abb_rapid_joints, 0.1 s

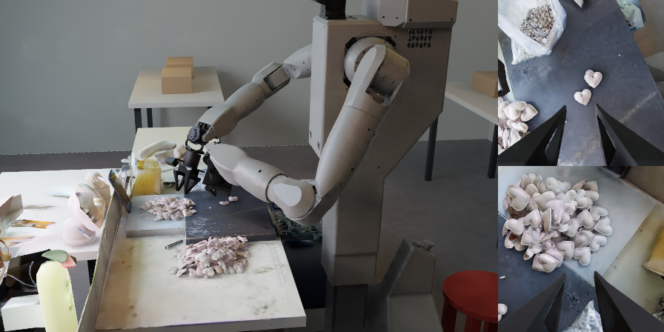R joints -45 -59 75 95 -66 -41 2, 575 -246 30, 33 32 -89, 62 -79 -5, 44. L joints 31 18 -60 -93 -22 33 71, 434 -149 47, -13 -48 -87, -94 34 -4, 46. Camera 534 1803 865, -9 -93 -34, -99 10 0
T_ROB_R: MoveAbsJ [-45.1,-59.5,74.9,95.1,-65.8,-41.2,1.8], vmax, fine, tool0;
T_ROB_R: g_MoveTo 44.1;
T_ROB_L: MoveAbsJ [30.7,18.0,-60.4,-92.9,-22.4,32.5,71.1], vmax, fine, tool0;
T_ROB_L: g_MoveTo 46.0;

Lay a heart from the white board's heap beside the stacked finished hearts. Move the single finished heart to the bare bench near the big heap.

T_ROB_R: MoveAbsJ [-47.6,-58.8,77.5,92.1,-59.6,-39.3,9.5], vmax, fine, tool0;
T_ROB_R: g_MoveTo 44.6;
T_ROB_L: MoveAbsJ [30.2,17.5,-60.8,-92.2,-22.5,32.2,70.3], vmax, fine, tool0;
T_ROB_L: g_MoveTo 47.3;
